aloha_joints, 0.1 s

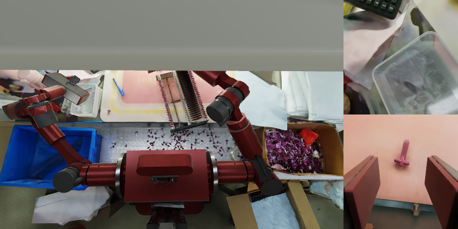R joints 38 121 -57 -40 161 65 26, 579 32 200, 32 12 -94, 36 -93 0, 36. L joints -17 51 -41 -121 -93 121 -40, 447 415 279, 58 -2 -81, -50 -80 -34, 92. Torso joints 386. Base. Camera 65 -20 1036, 28 -1 -96, -2 -100 0
[-0.305, 0.884, -0.709, -2.111, -1.617, 2.107, -0.704, 1.00, 0.662, 2.104, -0.987, -0.694, 2.813, 1.130, 0.454, 0.39, 0.386, 0.000, 0.000, 0.000]

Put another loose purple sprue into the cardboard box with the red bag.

[-0.305, 0.884, -0.709, -2.111, -1.617, 2.107, -0.704, 1.00, 0.658, 2.111, -0.989, -0.686, 2.811, 1.135, 0.462, 0.39, 0.386, 0.000, 0.000, 0.001]
